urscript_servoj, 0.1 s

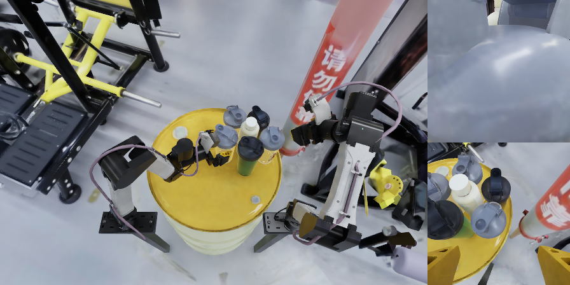R joints -21 63 85 -81 -33 -41, 234 -302 324, 59 36 -72, 51 -86 -1, 73. L joints -47 107 33 66 15 1, 277 -53 132, 46 -88 -12, -88 -47 0, 82. Camera -199 -17 986, 49 0 -87, 0 -100 0
servoj([-0.3636, 1.1054, 1.4858, -1.4180, -0.5719, -0.7204]) # right
rq_move(56) # right
servoj([-0.8272, 1.8617, 0.5757, 1.1604, 0.2576, 0.0174]) # left
rq_move(33) # left

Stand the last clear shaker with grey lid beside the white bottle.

rq_move(55) # right
servoj([-0.8312, 1.9248, 0.6072, 1.1900, 0.2492, 0.0188]) # left
rq_move(61) # left
